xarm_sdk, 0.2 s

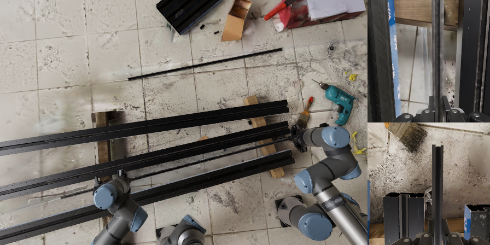R 387 -369 148, 0 2 -100, -100 -2 0, 14. L 369 446 162, 0 1 -100, 100 2 0, 14. Camera 487 147 1198, 9 -2 -100, -23 -97 0
right.set_servo_cartesian([386.6, -369.2, 147.8, -180.0, 1.1, -88.8])
right.set_gripper_position(136)
left.set_servo_cartesian([369.1, 446.4, 162.4, -179.9, -0.6, 91.3])
left.set_gripper_position(136)

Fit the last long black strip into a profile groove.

right.set_servo_cartesian([370.3, -352.8, 148.8, -180.0, 1.1, -88.8])
right.set_gripper_position(0)
left.set_servo_cartesian([351.6, 463.1, 164.5, -180.1, -0.7, 91.3])
left.set_gripper_position(0)
